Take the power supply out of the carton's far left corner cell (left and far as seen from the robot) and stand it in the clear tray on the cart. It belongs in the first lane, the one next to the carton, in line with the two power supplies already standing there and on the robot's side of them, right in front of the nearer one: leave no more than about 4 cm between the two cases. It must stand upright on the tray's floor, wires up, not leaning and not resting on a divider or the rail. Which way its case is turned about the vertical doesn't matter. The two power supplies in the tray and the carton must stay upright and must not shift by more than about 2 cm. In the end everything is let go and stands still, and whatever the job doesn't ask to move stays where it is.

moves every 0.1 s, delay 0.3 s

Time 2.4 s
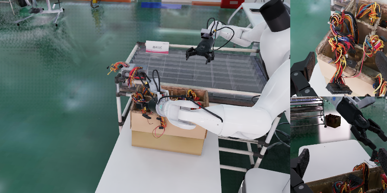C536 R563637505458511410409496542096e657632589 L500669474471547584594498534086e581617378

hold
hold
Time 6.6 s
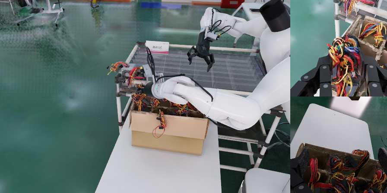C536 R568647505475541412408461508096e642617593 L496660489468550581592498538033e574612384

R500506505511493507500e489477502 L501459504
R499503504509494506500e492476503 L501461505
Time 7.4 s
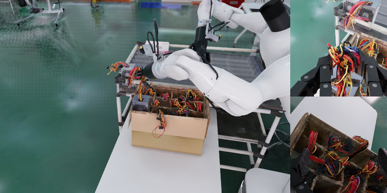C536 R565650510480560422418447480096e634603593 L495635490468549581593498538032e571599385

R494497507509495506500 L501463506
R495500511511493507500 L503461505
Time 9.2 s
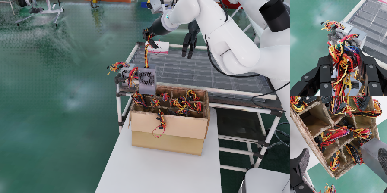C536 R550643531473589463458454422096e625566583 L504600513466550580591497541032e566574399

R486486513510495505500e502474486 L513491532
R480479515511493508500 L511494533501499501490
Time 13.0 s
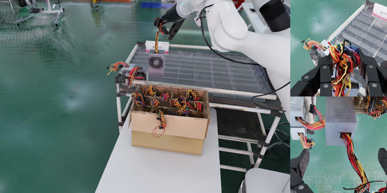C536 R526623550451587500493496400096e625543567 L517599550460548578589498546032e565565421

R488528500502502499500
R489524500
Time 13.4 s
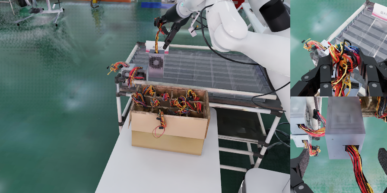C536 R520635551452587506485499401096e620547565 L517599550460548578589498546032e565565421

R495514500e491512503
R497512500
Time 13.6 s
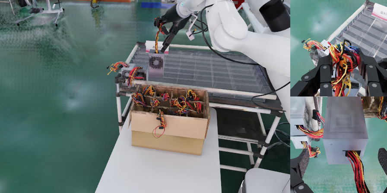C536 R518639551452587506486499401096e618549566 L517599550460548578589498546032e565565421

R498510500
R497508500
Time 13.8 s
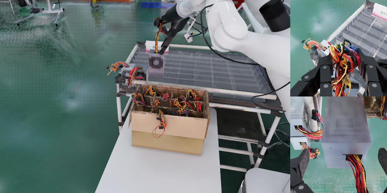C536 R517642551452587506486499401096e617551566 L517599550460548578589498546032e565565421

R498509501
R497508501
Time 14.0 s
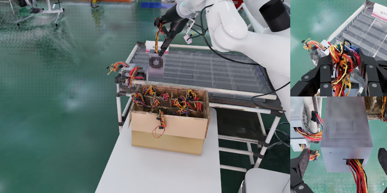C536 R516643551452587506486499401096e616552566 L517599550460548578589498546032e565565421

R497508501
R498506501499500499460
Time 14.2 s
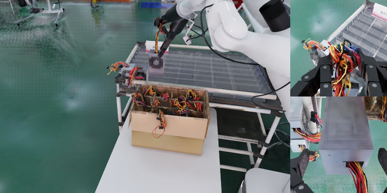C536 R516644551452587506486499401096e615553566 L517599550460548578589498546032e565565421

R500503500500500499460
R501502499500500499460
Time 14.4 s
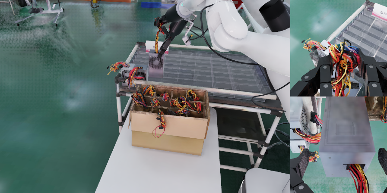C536 R515646551452587506486499401096e615554566 L517599550460548578589498546032e565565421

R502502500500500499460
R502502500500500500460
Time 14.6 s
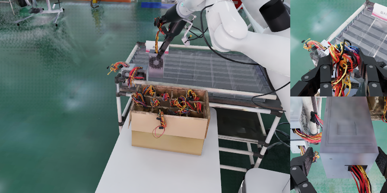C536 R514646551452587506486499401067e614554566 L517599550461548579589498546032e565565421

R502502500500500500460
R502502500500500499460
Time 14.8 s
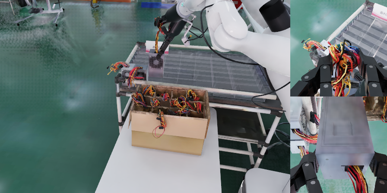C536 R514646551452587506486499401065e614554566 L517599550461548579589498546032e565565421

R501501501
R501502500
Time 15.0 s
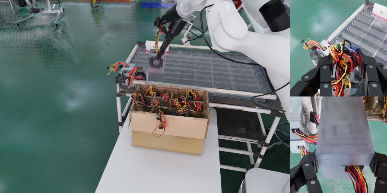C536 R515646551452587506486499401065e614554566 L517599550461548578589498546032e565565421

hold
hold
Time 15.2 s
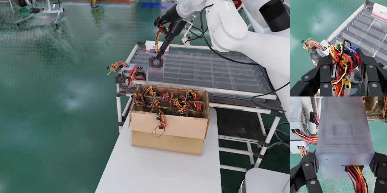C536 R515646551452588506486499401065e614554566 L517599550461548579589498546032e565565421

hold
hold
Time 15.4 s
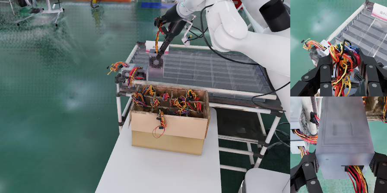C536 R515646551452588506486499401065e614554566 L517599550461548578589498546032e565565421

L499500500500499500540
L499500500500499500540
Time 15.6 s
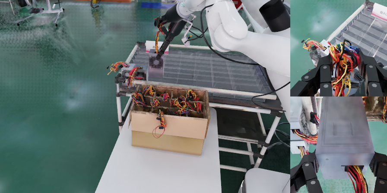C536 R515646551452588506486499401065e614554566 L517599550461548578589498546032e565565421

L501500500499500500534
R494492499 L502514497497500498515
R494492498 L502511498
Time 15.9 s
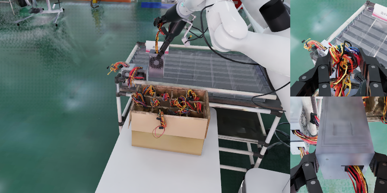C536 R517649551454589507486500401065e614554566 L517595551459545579589498546056e565565421

R495494499 L501507499
R497497499 L501504499
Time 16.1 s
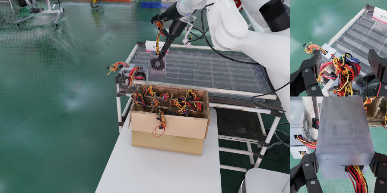C536 R516649551454589506486500401065e614554566 L517597551460547579589499546070e565565422

R498497500 L501504499
R499499510 L505497493
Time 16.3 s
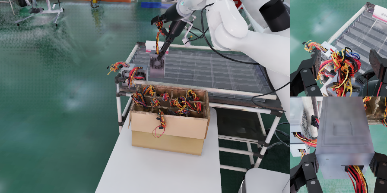C536 R516648551453588506486500401065e614554566 L517598550460547578588498547070e565565422

R501502520 L508490487
R504507532 L508482485
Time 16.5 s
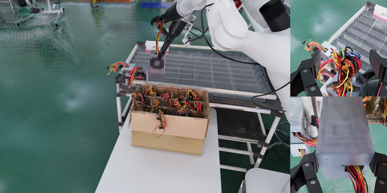C536 R516648551453588506486500401065e614554566 L517598550460547578588498547070e565565421

R507512537501501500490 L505479484
R508512537 L506482485
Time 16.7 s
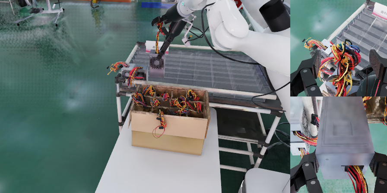C536 R515647554452588506487499401065e615555568 L519598548461549578589498546070e565563420

R508512536 L505483485
R507513536501502499490 L505483485
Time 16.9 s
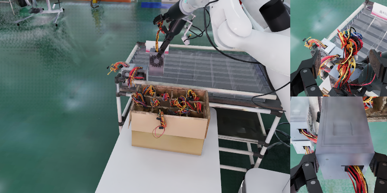C536 R516648561452587507486500401065e617556572 L520594545460548578589498546070e566562418

R508514539 L505482485
R506510523e505512511 L503488491
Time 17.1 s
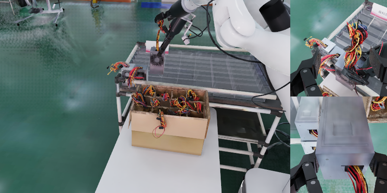C536 R517650567451587507487500401065e619558575 L522591542460549578589498546070e567560415

R505513522 L502491494
R506519524500500499490 L502491493
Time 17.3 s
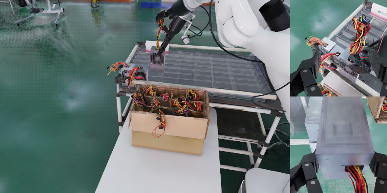C536 R518651575452587508486502401065e621560578 L523588539460548578589498546070e568559414

R508524534 L502488491
R505531524 L501491494
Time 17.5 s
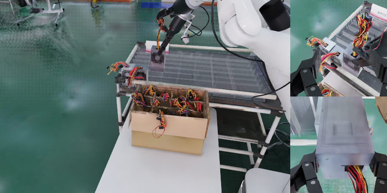C536 R518653578451587508486502401065e622563580 L524587538460549578589498546070e569558412

R502537512 L499495498
R502540505 L499497500
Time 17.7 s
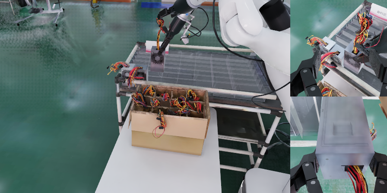C536 R519657585452587509486502401065e623566582 L525586536460548578589498546070e569557412

R503540503 L499497500
R503540502 L499497500
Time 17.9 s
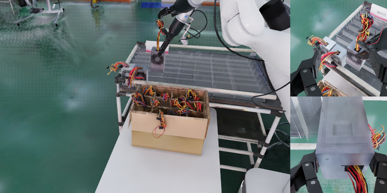C536 R519663588451587509485502401065e623569584 L525585536460548578589498546070e569557411

R504529499 L499497500
R504526500 L499497500
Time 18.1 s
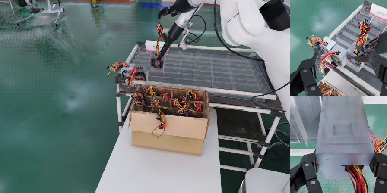C536 R518670589451587509485502401065e623573585 L525585536460548578589498546070e569557411

R502525500 L499498500
R504527499 L499498500
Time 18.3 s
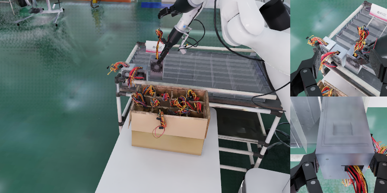C536 R519676589452587509485502401065e623576586 L525585536460548578589498546070e569557411

R505521500 Le502497496
R504516499 Le503497496
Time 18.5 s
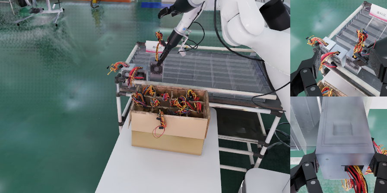C536 R518680589451587509485502401065e623578586 L525585536460548578589498546070e569557411

R504515499
R504515499e500511502
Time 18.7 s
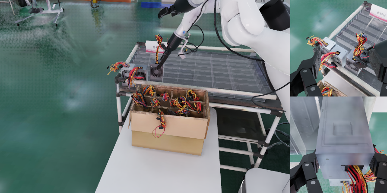C536 R518684589452587509485502401065e623579587 L524584536460548578589498546070e570556411

R504513500
R504512499
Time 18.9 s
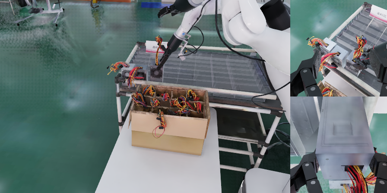C536 R518686589451587509485502401065e622581587 L524584536460548578589498546070e570556411

R505512500
R503511499
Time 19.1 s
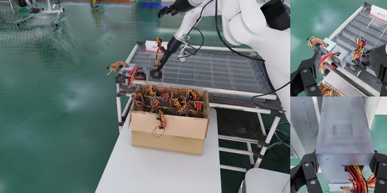C536 R518687589451587509485502401065e622582587 L524584536460548578589498546070e570556411

R503509499
R504507499
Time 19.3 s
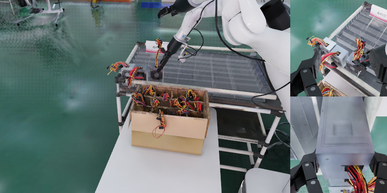C536 R518689589452587509485502401065e622583587 L524585536460548578589498546070e570556410

R504505499
R503505499
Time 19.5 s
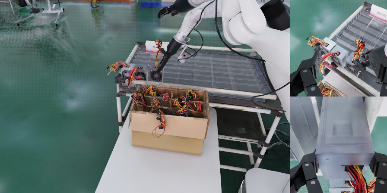C536 R518690589452587509485502401065e622584587 L524584536460548578589498546070e570556410

R504505499
R504504499
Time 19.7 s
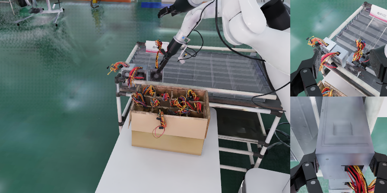C536 R518690589452587509485502401065e622584587 L524584536460548578589498546070e570556410

R503503499
R502502500
R502502500
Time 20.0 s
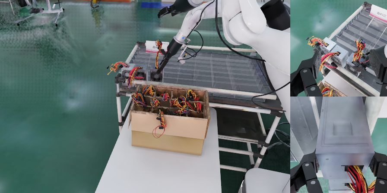C536 R519691589452587509485502401065e622584587 L524584536460548578589498546070e570556410

hold
hold
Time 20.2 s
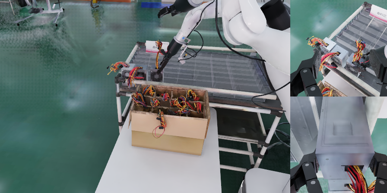C536 R519691589452587509485502401065e622584587 L524584536460548578589498546070e570556410

hold
hold
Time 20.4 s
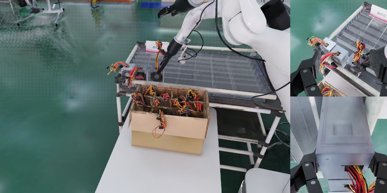C536 R519691589452587509485502401065e622584587 L524584536460548578589498546070e570556410

R500502500
R500503500
R500503500
R498503501
R498503501
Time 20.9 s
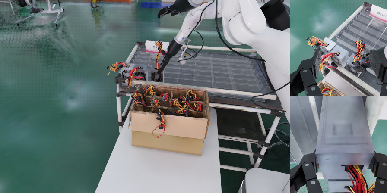C536 R520692588453588509485502401065e622585587 L524584536460548578589498546070e570556410

R498503501
R500504500
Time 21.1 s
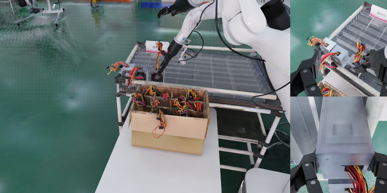C536 R519693588453588509485502401065e622585587 L524584536460548578589498546070e570556410

R501506500
R502507500
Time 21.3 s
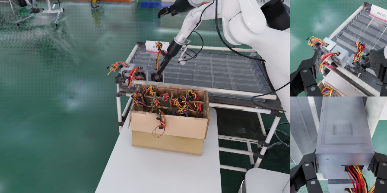C536 R519693589452587509485502401065e622585587 L524584536460548578589498546070e570556410

R500500500
R500500500500500500490
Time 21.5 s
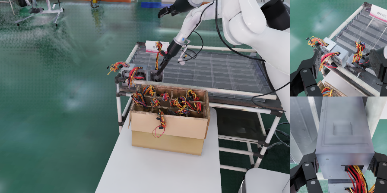C536 R518693589451587509485502401065e622586587 L524584536460548578589498546070e570556410

hold
hold
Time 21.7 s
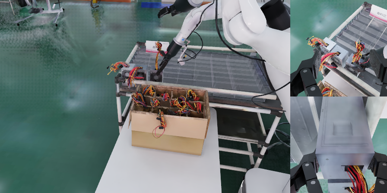C536 R518693589451587509485502401065e622586587 L524584536460548578589498546070e570556410

R500501500500500500529
R500501500500500500529
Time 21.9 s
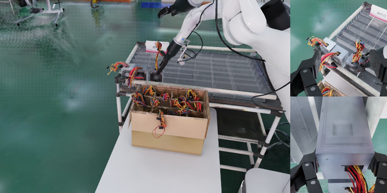C536 R518693589451587509485502401065e622586587 L524584536460548578589498546070e570556410

R501501500500500500525
R502502500500500499508
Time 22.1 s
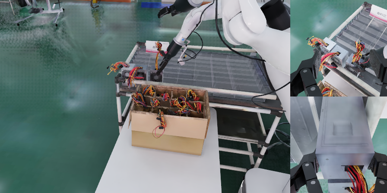C536 R518693589451587509485502401067e622586587 L524584536460548578589498546070e570556410

R502501500
R502501500
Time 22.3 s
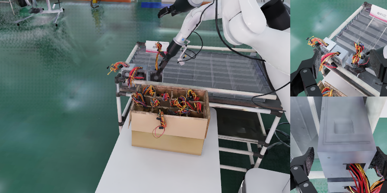C536 R517693589451587509485502401091e622586587 L524584536460548578589498546070e570556410

hold
hold
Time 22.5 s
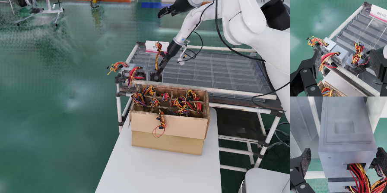C536 R518693589451587509485502401092e622586587 L524584536460548578589498546070e570556410

R506491499
R510481498
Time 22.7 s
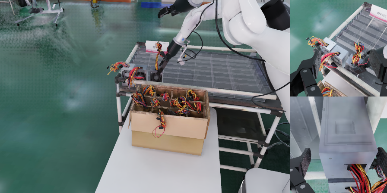C536 R518693589451587509485502401092e622585587 L524584536460548578589498546070e570556410

R517467502
R523459506
R524458519
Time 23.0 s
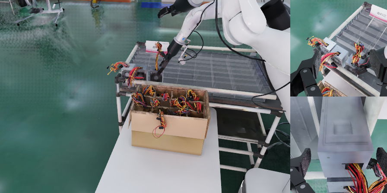C536 R520689588452587509486502401092e624583588 L524584536460548578589498546070e570556410

R524462529
R517477525
